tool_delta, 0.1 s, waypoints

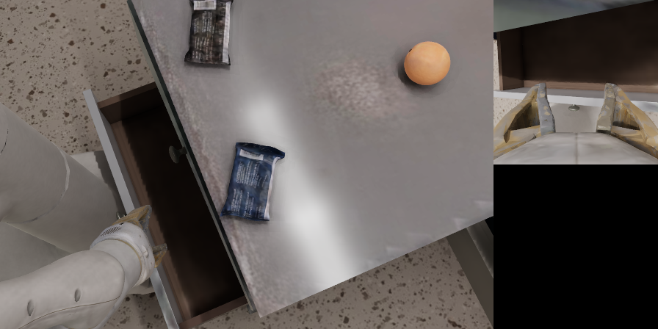R -161 837 149, 17 86 49, 34 41 -84, 61. Camera 625, 0 95 30, 100 0 0

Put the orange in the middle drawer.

R537466438497501498508
